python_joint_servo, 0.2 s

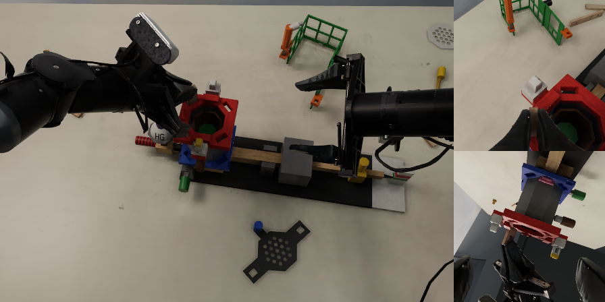R joints 5 86 -46 74 57 45, 298 -95 204, 28 81 -51, -94 12 -31, 86. L joints -17 91 -57 -66 33 88, 359 74 184, 44 -63 -64, -82 -57 0, 6. Camera -4 23 705, 44 -2 -90, -1 -100 1
right.servo_j([0.088, 1.498, -0.797, 1.296, 0.990, 0.789])
right.gripper.move(0.086)
left.servo_j([-0.295, 1.593, -0.986, -1.151, 0.582, 1.544])
left.gripper.move(0.006)

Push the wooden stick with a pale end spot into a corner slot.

left.servo_j([-0.301, 1.598, -0.975, -1.174, 0.571, 1.568])
left.gripper.move(0.000)
